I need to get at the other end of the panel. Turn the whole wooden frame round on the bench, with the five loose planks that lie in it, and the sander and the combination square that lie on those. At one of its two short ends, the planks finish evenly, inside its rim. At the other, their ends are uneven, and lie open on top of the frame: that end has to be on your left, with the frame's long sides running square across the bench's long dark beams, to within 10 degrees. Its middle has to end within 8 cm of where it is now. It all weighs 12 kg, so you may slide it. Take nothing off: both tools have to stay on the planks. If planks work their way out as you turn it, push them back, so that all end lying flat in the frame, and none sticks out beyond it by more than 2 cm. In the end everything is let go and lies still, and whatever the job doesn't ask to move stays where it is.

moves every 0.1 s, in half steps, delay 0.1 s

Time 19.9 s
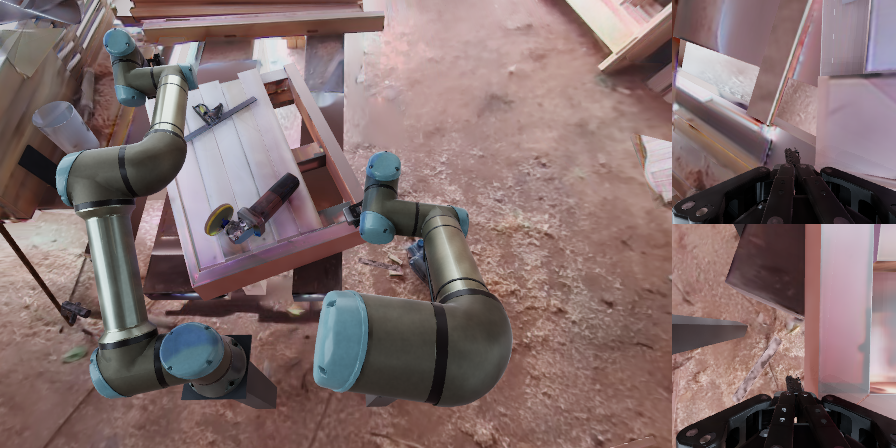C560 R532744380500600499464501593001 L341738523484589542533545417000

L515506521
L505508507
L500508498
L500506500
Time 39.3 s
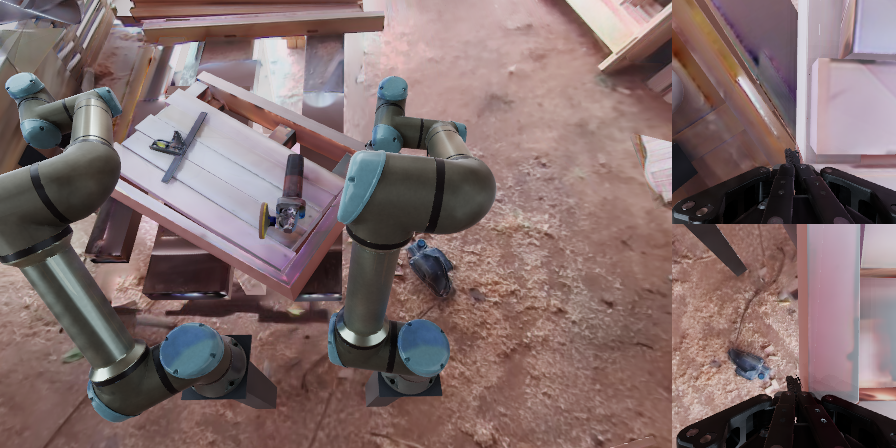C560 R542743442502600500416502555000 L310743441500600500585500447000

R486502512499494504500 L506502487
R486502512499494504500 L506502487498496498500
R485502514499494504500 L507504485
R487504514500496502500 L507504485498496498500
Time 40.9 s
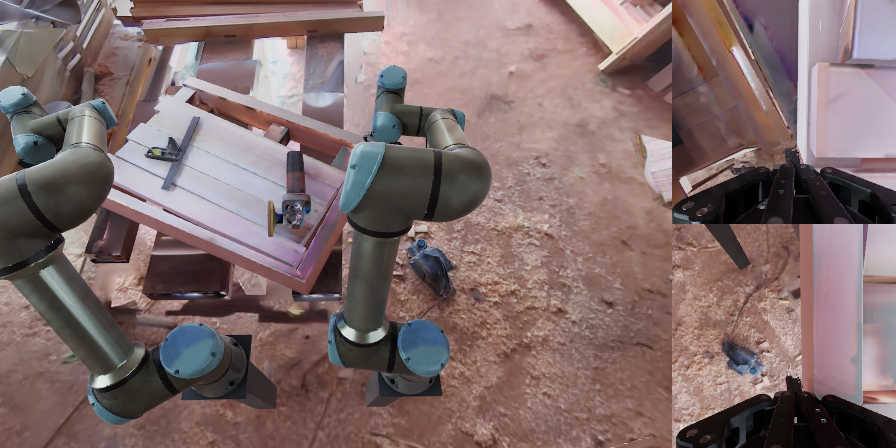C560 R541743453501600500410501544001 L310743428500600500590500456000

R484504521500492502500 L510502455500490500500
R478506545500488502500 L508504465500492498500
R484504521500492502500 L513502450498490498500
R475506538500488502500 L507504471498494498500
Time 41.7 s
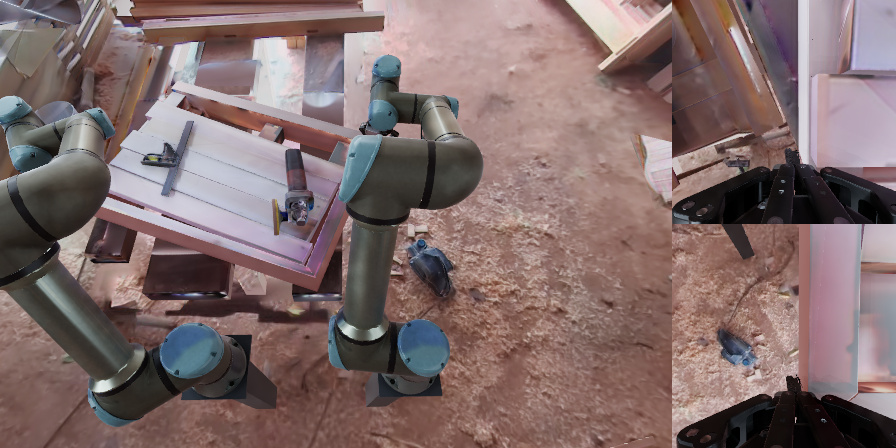C560 R539743461501600500407501536000 L311743420499600501593501462000

R483504529500492502500 L512502453498490498500
R486506512 L508504477
R480508531500492502500 L516502454498490500500
R486506512 L507504481
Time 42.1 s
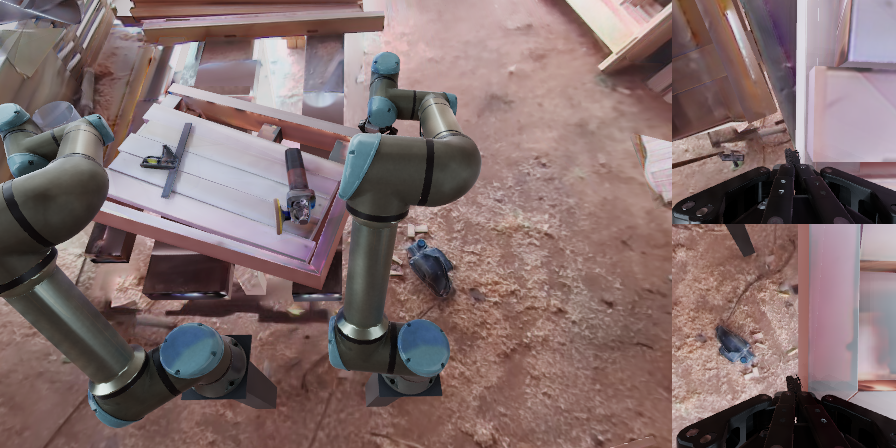C560 R538743464500600500406500534000 L312743414500600500594500467000

R483508525500494502500 L508506479498496500500
R484508511500494502500 L509508481
R479508525500494502500 L510508479498496498500
R484506509 L509510485
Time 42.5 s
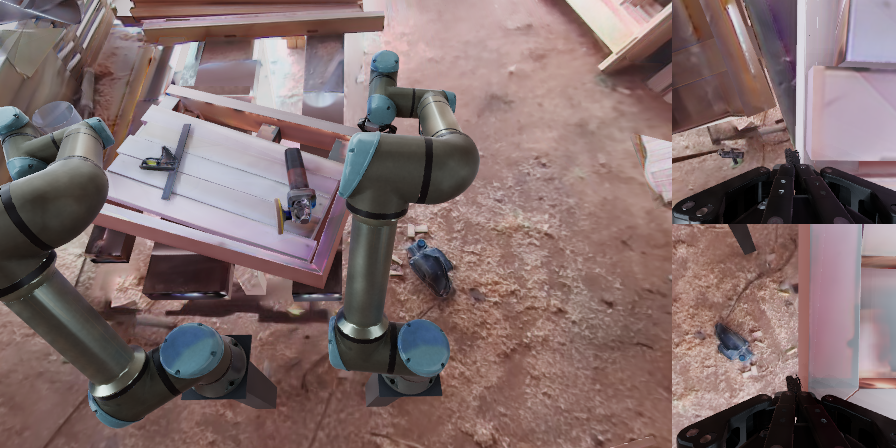C560 R538743467500600500405500531000 L312742411499600501595501469000

R486506510500496502500 L509510485
R486506508 L511512482498496498500
R486508508 L511510484
R486508508 L511512486496496497500
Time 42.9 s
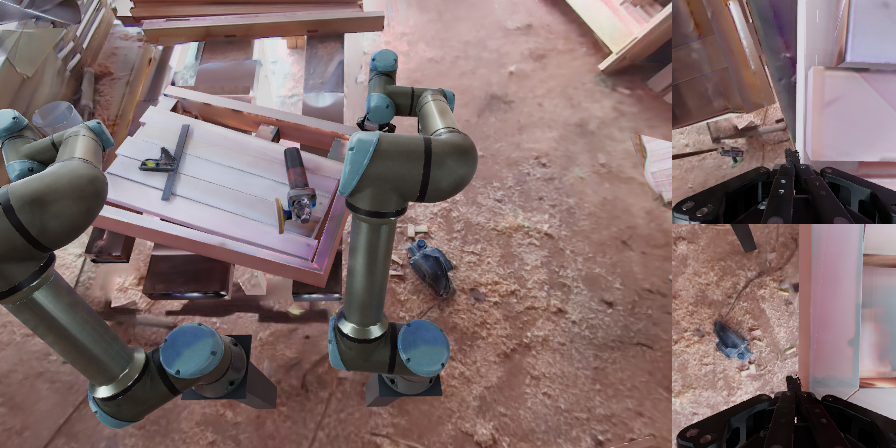C560 R537744469500600500405500530000 L312742409499600501595502470000

R486508508500496500500 L511512486
R487506506 L510512488
R487506504 L513516486
R487506504 L514516488
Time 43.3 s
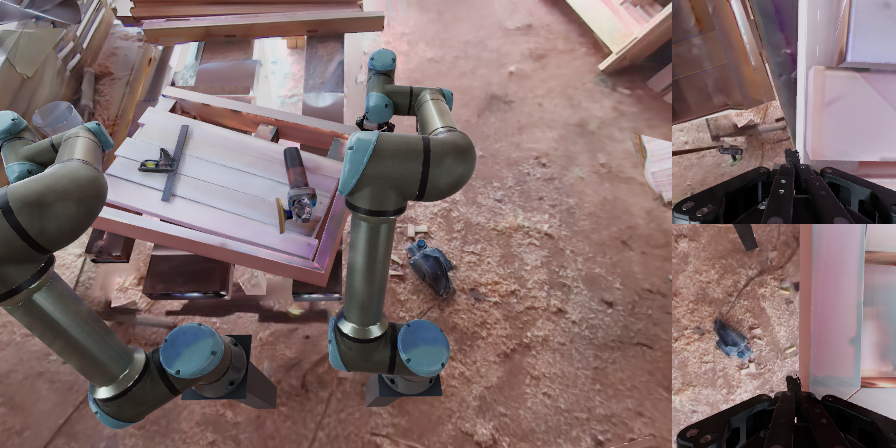C560 R537744470501600500404501529000 L312742408499600501596502471000

R487508506 L515516486
R487508504 L514512490497498495500
R489508502 L516516489
R490500500 L511506494
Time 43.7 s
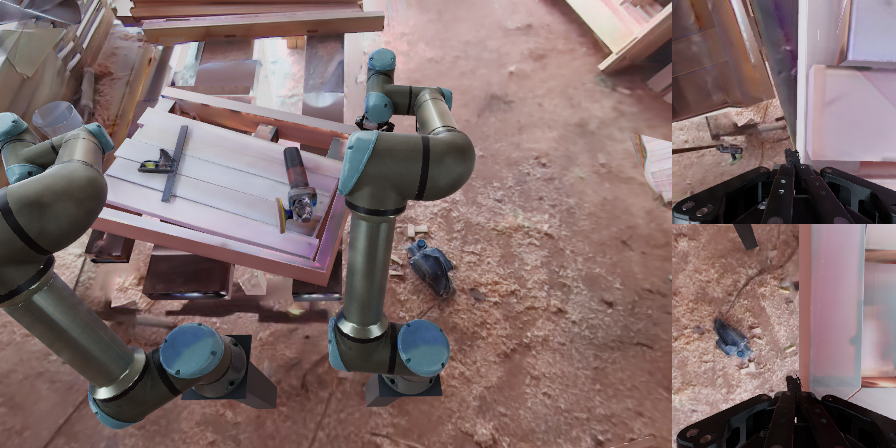C560 R536744471501600500404501528000 L312742407498600501596502472000

R492494499 L514504492
R492496499 L509500497
R492498499 L509502497
R494502501 L506506499
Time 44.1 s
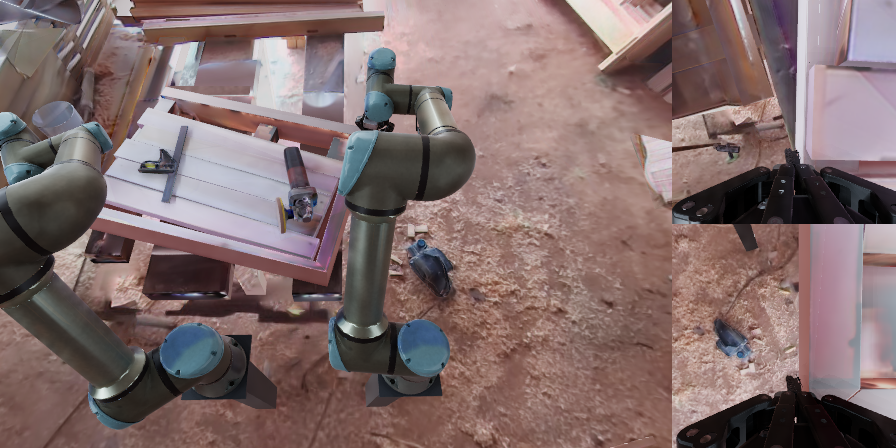C560 R536744471501600500404501528000 L313742406500600500596500473000

R494502501 L506508499
R500500500 L500500500500500500500
hold
R502500498 L498500500
hold
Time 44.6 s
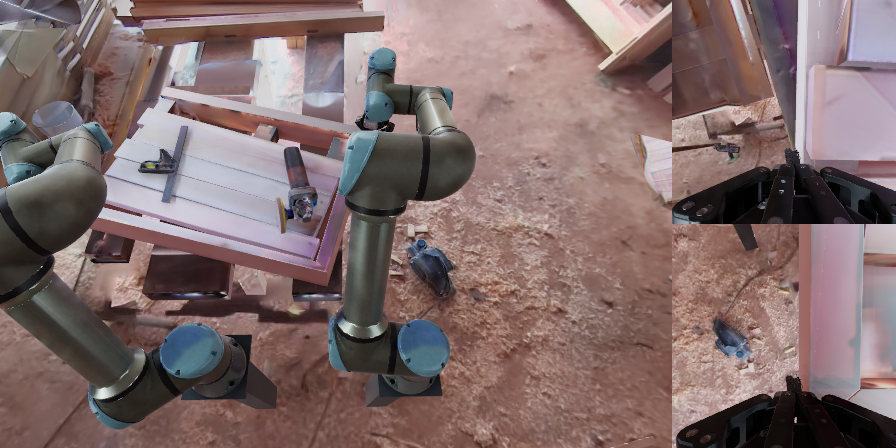C560 R536744471500600500404500528001 L313742406499600500596501473000

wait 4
R505488495
R510476492
R511438475
R506412465
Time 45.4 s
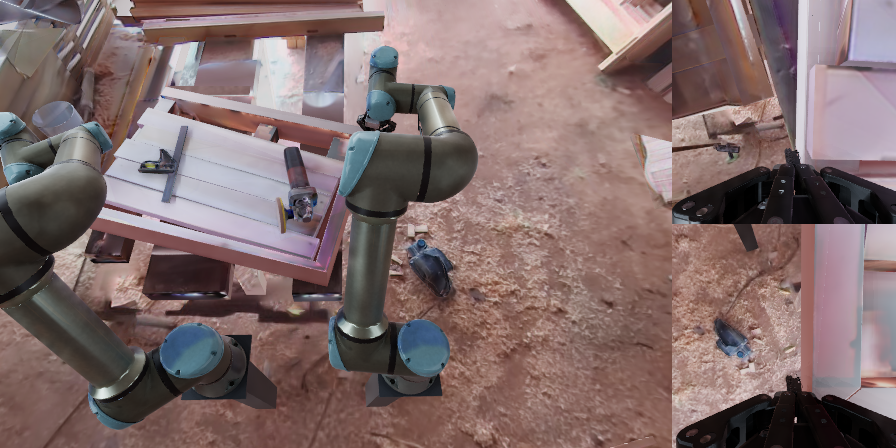C560 R538741469500600500404500528001 L312742406500600500596500473000

R495396436500518498500
R487406416500534500500
R478416396500546500500
R474422396500544500500
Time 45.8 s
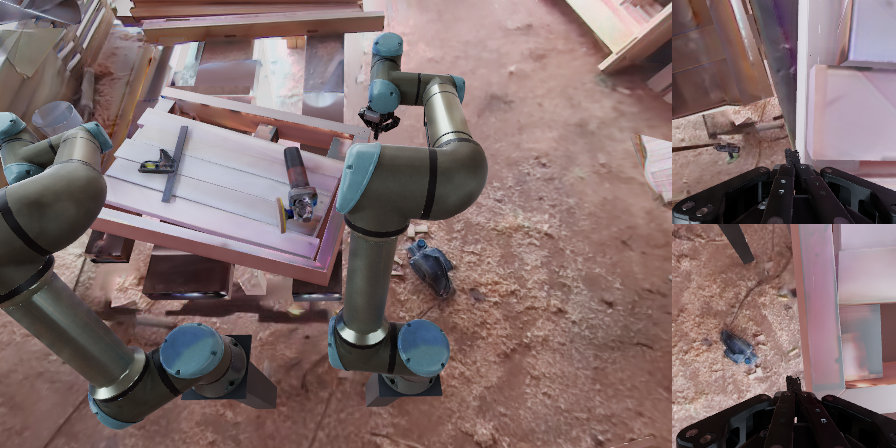C560 R537724458500600500408500540001 L312742406500600500596500473000

R480446421498534500500
R487470449498522500500
R493486470500512500500
R491486470500510500500
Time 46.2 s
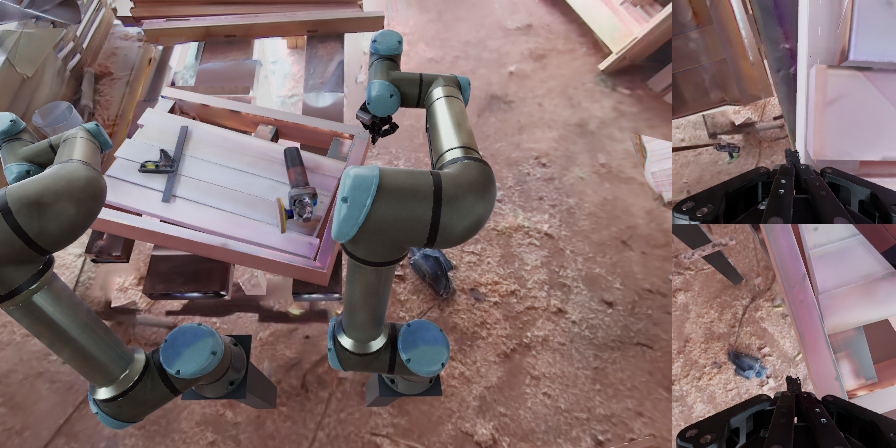C560 R534715445500600499418501557001 L312742406500600500596500473000

R491484472500510500500
R491484472498512500500
R491484472500512500500
R491484470500512500500
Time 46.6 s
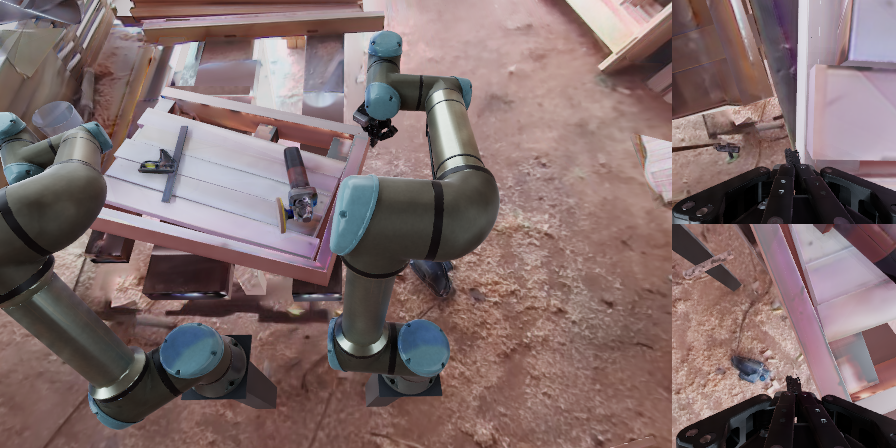C560 R532712440500600500422501563001 L312742406500600500596500473000

R493486470500510500500
R491486470500512500500
R491488470500512500500
R492488468500512500500
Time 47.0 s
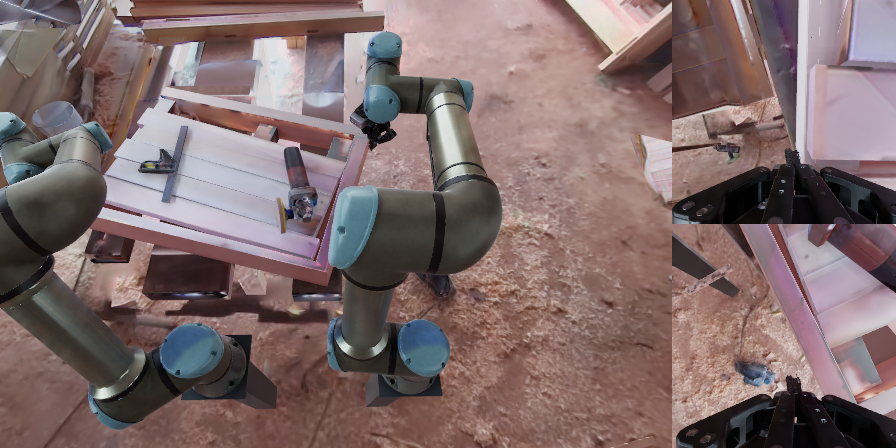C560 R531709434500600500427500568001 L312742406500600500596500473000

R491488470498510500500
R491486470500512500500
R491486470500512500500
R493488470500512500500
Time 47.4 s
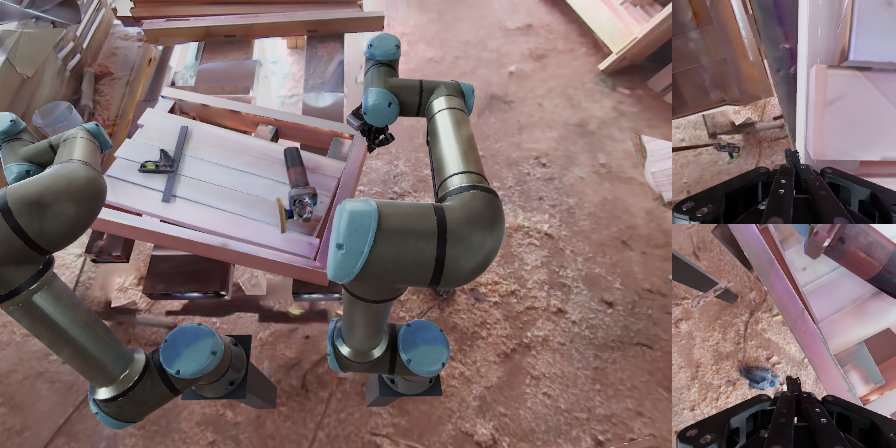C560 R530707429500600500432500574001 L312742406500600500596500473000

R491488472498510500500
R491490470498510500500
R492488468500512500500
R492490468500512500500
